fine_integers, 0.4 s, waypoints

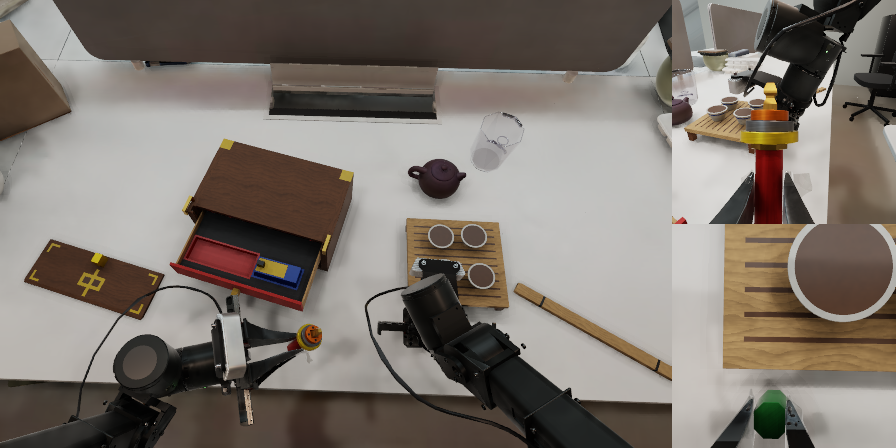R 331 -147 39, 42 0 -91, 0 -100 1, 20. L 261 58 140, 27 -96 -4, -96 -27 0, 16. Camera 154 -3 750, 44 2 -90, 5 -100 0
33079,-14748,3886,30620,51,6761,1965,26079,5781,14038,14387,-10905,13840,1591

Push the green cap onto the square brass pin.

30458,-7771,17135,33882,1577,6681,0,26070,5768,14028,14395,-10899,13846,0
